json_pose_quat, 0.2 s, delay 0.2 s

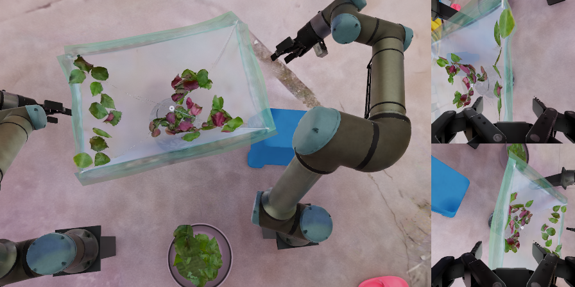R 593 -379 642, -12 57 -81, -23 78 58, 87. L 483 433 505, 4 -62 -78, -5 78 -62, 88. Camera 1 -8 1581, 29 -10 -95, -11 -99 8
{"right": {"position": [0.593, -0.379, 0.642], "rotation": [0.023, 0.131, -0.944, -0.303], "gripper": 0.087}, "left": {"position": [0.483, 0.433, 0.505], "rotation": [0.011, -0.028, 0.943, -0.331], "gripper": 0.088}}

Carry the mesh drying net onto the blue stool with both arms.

{"right": {"position": [0.622, -0.337, 0.576], "rotation": [0.088, 0.149, -0.921, -0.348]}}
